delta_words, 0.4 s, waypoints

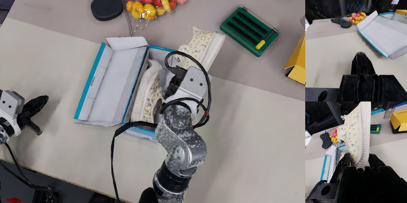R 81 700 334, 25 52 82, 89 20 -40, 43. L -279 815 341, 58 34 74, 79 -1 -61, 0. Camera 883, 0 93 38, 100 0 0

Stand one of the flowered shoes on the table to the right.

R right 80 down 4 near 5 tipaway 11 cw 17 tipleft 19 close 43 L right 0
